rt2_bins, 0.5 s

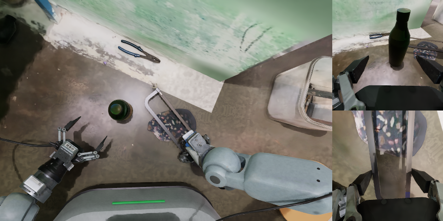R 188 -198 49, 5 4 -100, 63 -78 0, 86. L 270 144 173, 70 -54 -47, -61 -79 0, 101. Camera 302 -2 880, 3 -12 -99, 0 -99 12

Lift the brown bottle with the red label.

0 128 128 128 128 128 128 140 122 115 116 126 124 104 0
